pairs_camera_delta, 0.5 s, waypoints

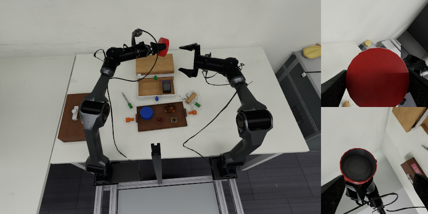R 101 -225 834, -85 -28 45, 3 82 57, 98. L -3 -281 835, 93 -27 25, 32 23 -92, 85. Camera 954, -1 -49 -87

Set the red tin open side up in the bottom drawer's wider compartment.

R: position x=-27 y=-39 z=-19 rotation rx=-10.3 ry=-7.2 rz=+14.1 grip=+1 | L: position x=+2 y=-7 z=-6 rotation rx=-0.4 ry=+1.1 rz=-2.1 grip=-11
